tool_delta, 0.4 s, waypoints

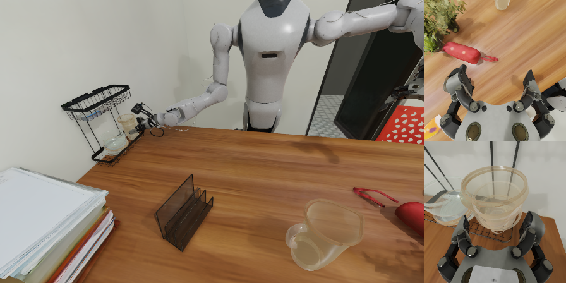R -475 482 833, -97 23 -1, -1 1 100, 114. L 578 263 458, -45 79 -42, -68 0 73, 113. Camera 565, -2 58 81, 100 4 0

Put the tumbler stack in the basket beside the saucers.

R499500447500500500501 L500500500500500500501
